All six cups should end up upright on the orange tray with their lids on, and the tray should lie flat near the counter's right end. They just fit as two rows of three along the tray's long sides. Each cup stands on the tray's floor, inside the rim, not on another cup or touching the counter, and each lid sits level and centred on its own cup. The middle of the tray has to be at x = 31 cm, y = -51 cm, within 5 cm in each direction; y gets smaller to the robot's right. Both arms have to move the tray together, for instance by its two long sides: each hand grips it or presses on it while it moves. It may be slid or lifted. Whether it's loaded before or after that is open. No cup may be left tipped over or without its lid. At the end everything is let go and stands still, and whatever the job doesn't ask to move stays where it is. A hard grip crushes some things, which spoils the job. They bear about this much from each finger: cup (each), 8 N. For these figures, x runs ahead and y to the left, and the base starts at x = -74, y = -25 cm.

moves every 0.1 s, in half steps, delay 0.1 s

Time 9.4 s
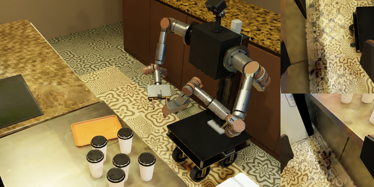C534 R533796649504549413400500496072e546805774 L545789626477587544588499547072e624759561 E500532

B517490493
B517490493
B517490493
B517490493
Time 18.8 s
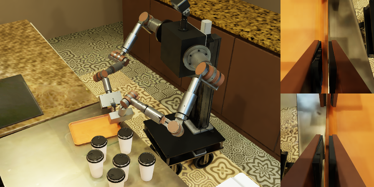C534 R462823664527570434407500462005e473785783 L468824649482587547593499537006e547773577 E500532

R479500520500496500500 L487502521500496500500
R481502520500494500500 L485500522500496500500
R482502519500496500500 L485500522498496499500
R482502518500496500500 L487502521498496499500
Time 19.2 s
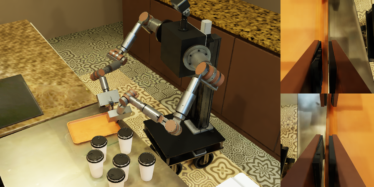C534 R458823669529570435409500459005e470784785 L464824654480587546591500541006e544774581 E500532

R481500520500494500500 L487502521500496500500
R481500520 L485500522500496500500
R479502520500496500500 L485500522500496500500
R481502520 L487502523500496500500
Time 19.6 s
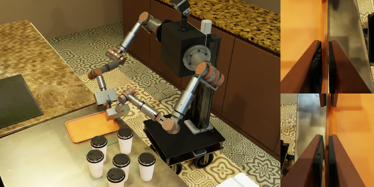C534 R454823673532570436410500456005e467784787 L461824658479587545590500544006e541775584 E500532

R481500520500496500500 L487502521500496500500
R481500520500494500500 L485500520500496500500
R479500520 L485500522498496499500
R479502520500496500500 L485500522498496499500
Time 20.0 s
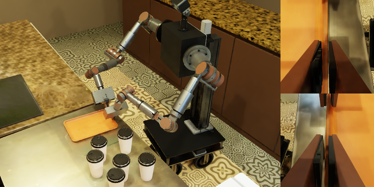C534 R450823678534570437412500452005e464783789 L457824663477587544588500547006e538776588 E500532

R482502519500494500500 L487502523500496500500
R482500519 L487502521
R488500513500498500500 L493500512
R489502511500496500500 L493500512500498500500e494512519
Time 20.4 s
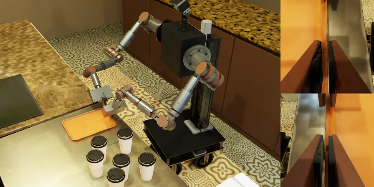C534 R447823681536570438413500450004e462782790 L455824666476586544587500549006e536776592 E500532

R487500512 L490500515500496500500e493514523
R487500512500498500500 L490500515
R489500511 L493502512498498499500
R489500511500496500500 L493500512498496499500
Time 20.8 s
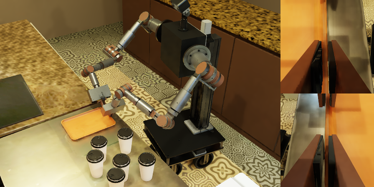C534 R444823684537570439414500448004e461781791 L453824669474587543586500551006e534778596 E500532

R489500511 L491500511
R490500509 L492500510
R493502508 L494500509500498500500
R493500508500498500500 L494500509
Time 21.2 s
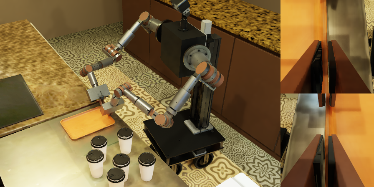C534 R442823686538570440415500447004e460780792 L451824671474587542585500553006e532777598 E500532

R493500506 L495502507
R493500506500498500500 L495502507
R493500506 L497502507500498500500e498510514
R494500504 L498500506e501510513
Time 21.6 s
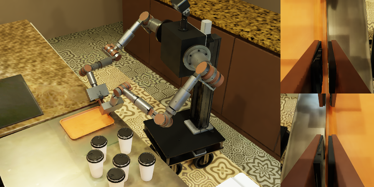C534 R441823687539570440416500446004e459779792 L450824673473587542584500554005e532778599 E500532

R496500505 L498500506
R496502505499498502500 L498502506
R497502503 L499502504
R497502503 L497502503
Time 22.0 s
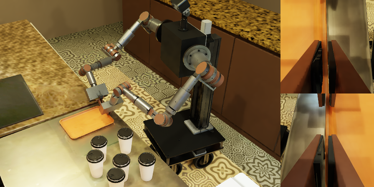C534 R440823688539570440416499445004e458779793 L449824674473586542584500554005e532779601 E500532

R494502504 L496504505498498499500
R496502505 L499504504
R496502505500498500500 L499502504
R497502503 L499502504
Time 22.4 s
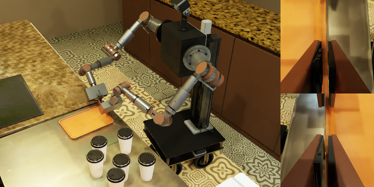C534 R439823688539570440417499445004e458779793 L448824674472587542583500555005e531779602 E500532

R495500502 L498504506
R496502505 L499504504
R500500500 L500500500500500500500 B500500500
R500500500 L500500500
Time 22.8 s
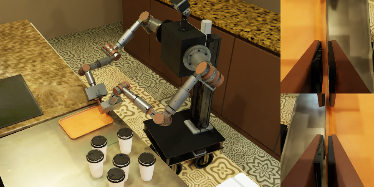C534 R438823689539570440417499444004e458778793 L448824675472586542583500556005e531779602 E500532

L502506505
hold
hold
hold
R500496500500500500540 L502498501499502497540
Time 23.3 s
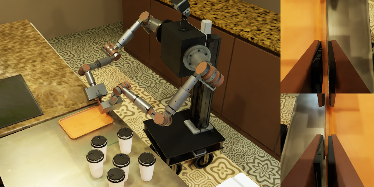C534 R439823689539570441417499444004e458778793 L448824675471586542583501556005e531779602 E500532

R500492500501500498540 L500494500499502497540
R500484500500500500540 L500484500500500500540
R500478500500500500529 L500478500499500502527
R498476499500500500511 L500476500500500500510
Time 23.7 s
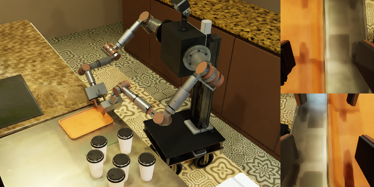C534 R439821690540571442417500444070e457778793 L449822676473587542583500555070e530778602 E500532

R498474499 L499474502
R500474500 L498474499
R500474500 L500476500
R498484499 L500486500
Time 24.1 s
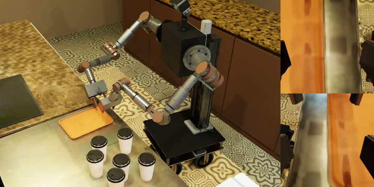C534 R439816690539571442417500444072e456777793 L449817676473587542583499555071e529776602 E500532

R498496499
hold
hold
R465498516500508500500e492502514
R379496563501532498500e472504549
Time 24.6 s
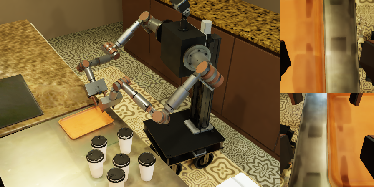C534 R436815691538571441416500446072e454777797 L449816675473587542583499555071e529775602 E500532

R296488620501554498500e454506587
R263480663500564500500e448502606
R287472668501558503500e457498601
R364478622501538503500e473494567
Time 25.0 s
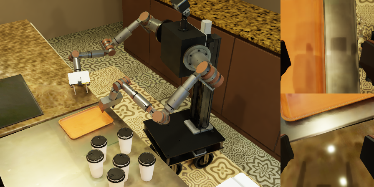C534 R396810717514571431402501481072e447777810 L449816675473587542583499555071e529775602 E500532

R448488548499516502500e491498529
R493500508
hold
hold
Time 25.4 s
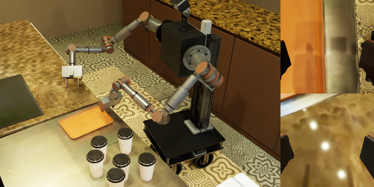C534 R383809728504571430400499494072e444777818 L448816676473587542583499555071e529776602 E500532

hold
L500502504e502502501
L500504515505504504500e504508501
L501506529510506506500e510516502
L504508538512506507500e513522505
L505508552518510509500e516528509
L507508563523512512500e520536510
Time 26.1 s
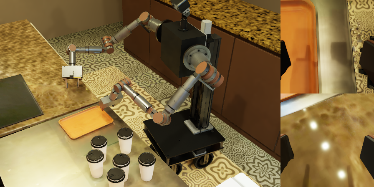C534 R383809728504571430400499494072e444777818 L448817684470580552586500550071e531780603 E500532

L507506568524510514500e526540510
L510502571528508516500e530544512
L511496574531508519500e535548514
L512488572532506522500e541550516
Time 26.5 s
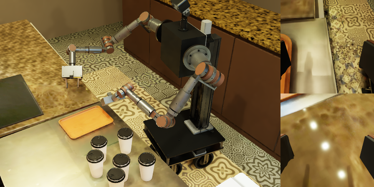C534 R383809728504571430400499494072e444777818 L450817700465562570590502544071e538789606 E500532

L513482565534502522500e547554517
L511476558536498523500e551554518
L509472547537494526500e556554521
L507468531536488528500e561552520
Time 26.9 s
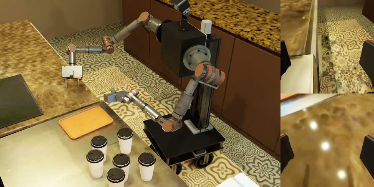C534 R383809728504571430400499494072e444777818 L451810713454532583588508546071e548800610 E500532

L507466516535482525500e565550522
L504466500533478524500e568548523
L501468481532472523500e570544524
L502474462529466520500e574542525
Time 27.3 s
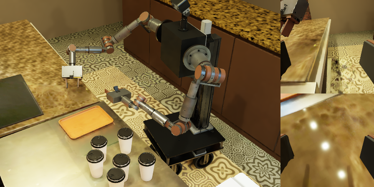C534 R383809728504571430400499494072e444777818 L451802714439503579579511561071e561809614 E500532

L505482446525462519500e576538524
L506490431521458517500e576532524
L511502418518456514500e576528524
L516510407519454507500e578524527
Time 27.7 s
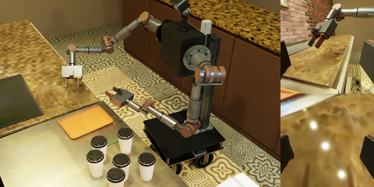C534 R383809728504571430400499494072e444777818 L452797700419479555554509584071e577817619 E500532

L525520405511454504500e576520526
L530528398510452502500e573514523
L537534398507452499500e568510523
L541540402504456495500e566508522
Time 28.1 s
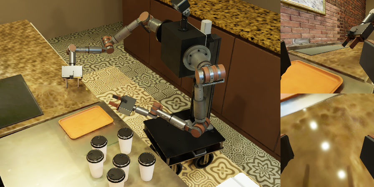C534 R383809728504571430400499494072e444777818 L458802675405471515515502599071e594821625 E500532

L546542407503458493500e561504520
L550542414501460492500e555502518
L550542423501466492500e551500518
L548538433499470491500e546498514
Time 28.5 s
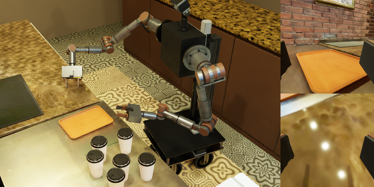C534 R383809728504571430400499494072e444777818 L468810655404476485484500599071e606821629 E500532

L546532445499474491500e536498512
L538526459501480492500e529498509
L527520470500486494500e521498506
L515512484499492497500e511498504
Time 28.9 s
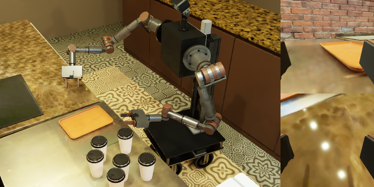C534 R383809728504571430400499494072e444777818 L476815646406481471470502595071e612821631 E500532

L506504496e504500501
hold
hold
hold
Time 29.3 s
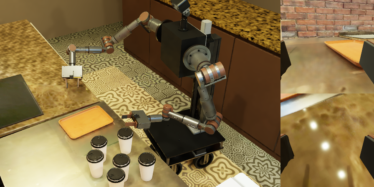C534 R383809728504571430400499494072e444777818 L477816644407482468467502594071e613821633 E500532

hold
L499494476503490499500e496502505
L504484420509466495500e484504524
L521486368515440489500e471506545
L541504355525428480500e459504559
L559528381532434470500e458502563
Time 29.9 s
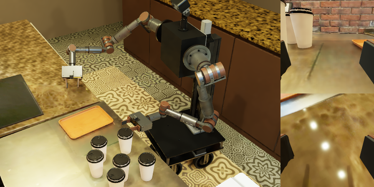C534 R383809728504571430400499494072e444777818 L481815623422493438437499578072e609822638 E500532

L561538423532448470500e463500554
L541528463523470481500e475498535
L513510490509492493500e490500513
hold
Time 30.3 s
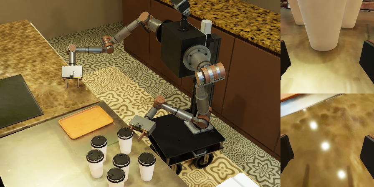C534 R383809728504571430400499494072e444777818 L492821609447518417416500554072e603822647 E500532

hold
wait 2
L485504479498496499500e478500495
L453514429498484499500e431498483
L436520392499476502500e400494475
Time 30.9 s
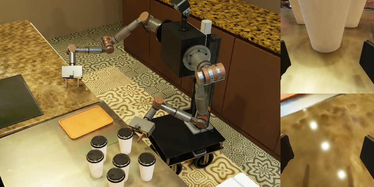C534 R383809728504571430400499494072e444777818 L487823601452519414413502549072e598822646 E500532

L451510407501480503500e420492478
L480500459502492501500e465496490
L495498491
hold
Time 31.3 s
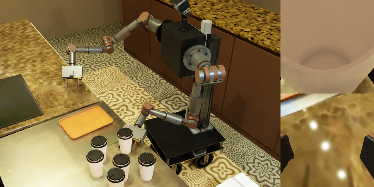C534 R383809728504571430400499494072e444777818 L481825590459519411409500541072e586821644 E500532

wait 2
L499498502500500500495
L500500500498500499495
Le496500479
Le496500479
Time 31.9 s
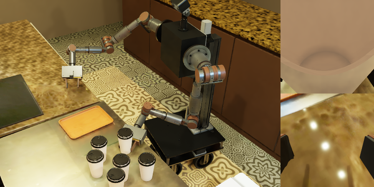C534 R383809728504571430400499494072e444777818 L481825590459519411409500541068e586821643 E500532

L497486501
L500476500
L502474501e487498467
L502474501e486498460
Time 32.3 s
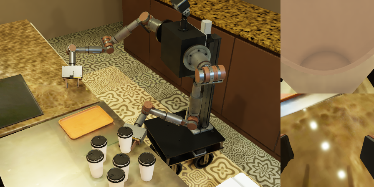C534 R383809728504571430400499494072e444777818 L481822590459519411409501542068e585821641 E500532

L498472499
L500474500
L500486500
Le493498480
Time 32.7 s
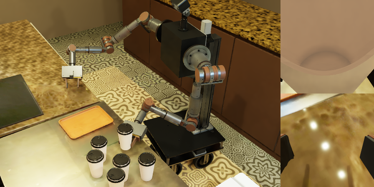C534 R383809728504571430400499494072e444777818 L481816590459519411409501541068e584820637 E500532

Le493498480
hold
hold
hold
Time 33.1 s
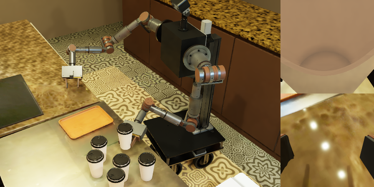C534 R383809728504571430400499494072e444777818 L481816590459519411409501542068e583820636 E500532

hold
hold
hold
hold
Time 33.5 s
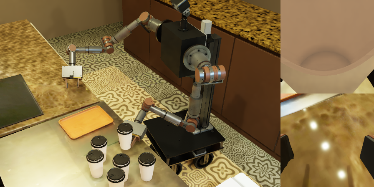C534 R383809728504571430400499494072e444777818 L481816590459519411409501542068e582820635 E500532

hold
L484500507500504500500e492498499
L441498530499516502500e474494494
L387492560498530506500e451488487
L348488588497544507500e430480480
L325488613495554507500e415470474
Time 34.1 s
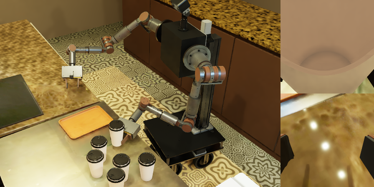C534 R383809728504571430400499494072e444777818 L463816600444517419418499557068e575818633 E500532

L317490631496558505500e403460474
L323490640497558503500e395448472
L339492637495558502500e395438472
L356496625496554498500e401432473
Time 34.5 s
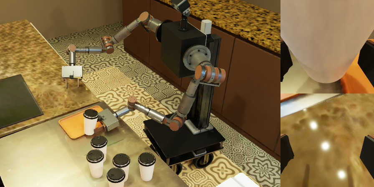C534 R383809728504571430400499494072e444777818 L420815634411513457456499590068e552807627 E500532

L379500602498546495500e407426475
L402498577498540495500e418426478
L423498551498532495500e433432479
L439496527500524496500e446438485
